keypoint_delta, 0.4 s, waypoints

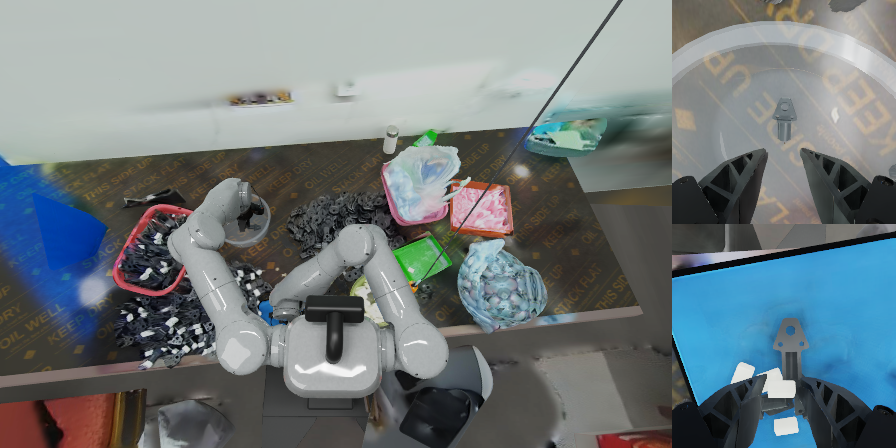R -130 1324 295, 0 100 0, -100 0 -3, 31. L -327 1283 667, -4 99 12, 1 12 -99, 27. Camera 1358, 1 89 46, 100 -2 0

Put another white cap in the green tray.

R501505501470501499531501501 L516434455496501515496492523
